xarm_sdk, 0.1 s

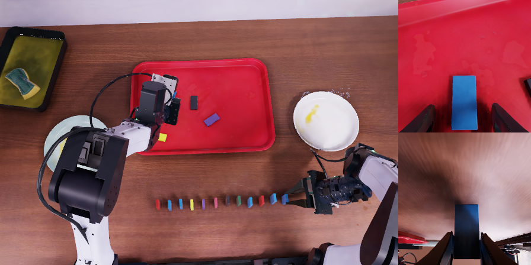R 176 -211 39, 0 68 -74, -100 -2 -2, 19. L 479 99 17, 70 -22 -68, -31 -95 0, 46. Camera 27 28 902, 36 -1 -93, -4 -100 0
right.set_servo_cartesian([176.1, -211.3, 39.0, -178.6, 42.7, -87.9])
right.set_gripper_position(171)
left.set_servo_cartesian([478.9, 99.2, 16.9, -179.9, -47.2, -17.8])
left.set_gripper_position(408)

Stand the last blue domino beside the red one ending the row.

right.set_servo_cartesian([174.3, -210.4, 36.2, -180.4, 43.2, -89.2])
right.set_gripper_position(478)
left.set_servo_cartesian([476.3, 99.3, 13.0, -179.5, -46.6, -18.6])
left.set_gripper_position(359)
